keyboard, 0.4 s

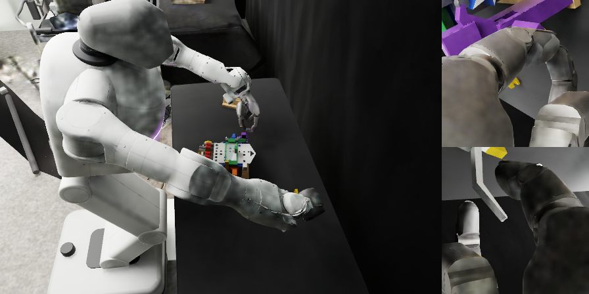R 280 962 651, -1 88 48, -100 0 -3, 26, tips -46 -78 197, -43 -110 197, -24 -78 97, -5 -82 91, 16 -87 80. L 107 964 1006, -27 75 -60, 89 44 14, 0, tips -37 92 187, -39 96 189, -25 77 99, -5 79 94, 14 83 85. Camera 1058, 0 73 69, 100 0 0

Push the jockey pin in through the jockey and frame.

R> z2 L> f5 s2
